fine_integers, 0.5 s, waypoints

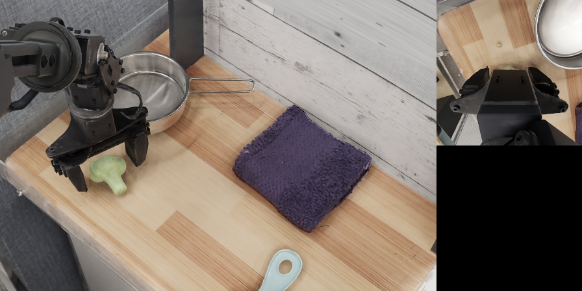R 252 153 22, 1 0 -100, 96 -29 1, 56. Camera 39 -194 600, 43 39 -81, 68 -74 0
25181,15257,2154,25168,18707,62,5600

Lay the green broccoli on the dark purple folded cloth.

25118,15232,1675,25103,18803,74,0
